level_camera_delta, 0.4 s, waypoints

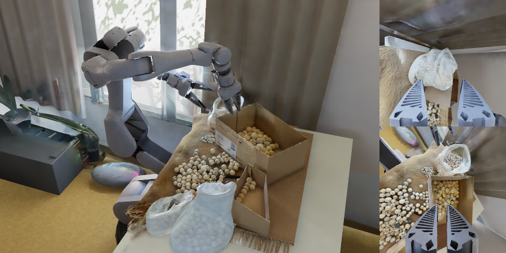R 206 961 1535, 28 94 20, 81 -34 48, 29. L 99 1058 1807, 88 37 -30, 34 -93 -15, 119. Camera 1232, 0 56 83, 100 0 0

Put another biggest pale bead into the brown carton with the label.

R495494494499498500502
